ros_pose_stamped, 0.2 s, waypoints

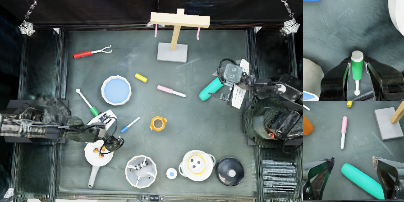R 135 -207 163, 16 62 -76, 97 -25 0, 64. L 11 237 17, 20 17 -97, -65 76 0, 20. Camera -3 -5 843, 11 3 -99, 1 -100 -3
right_pose: {position: {x: 0.1354, y: -0.2073, z: 0.1634}, orientation: {x: -0.743, y: -0.574, z: -0.272, w: 0.209}}
right_gripper: {position: 0.0642}
left_pose: {position: {x: 0.0107, y: 0.2371, z: 0.0175}, orientation: {x: -0.346, y: 0.929, z: 0.046, w: 0.123}}
left_gripper: {position: 0.0196}

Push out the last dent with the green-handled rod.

right_pose: {position: {x: 0.1354, y: -0.2073, z: 0.1634}, orientation: {x: -0.744, y: -0.574, z: -0.271, w: 0.209}}
right_gripper: {position: 0.0652}
left_gripper: {position: 0.0385}
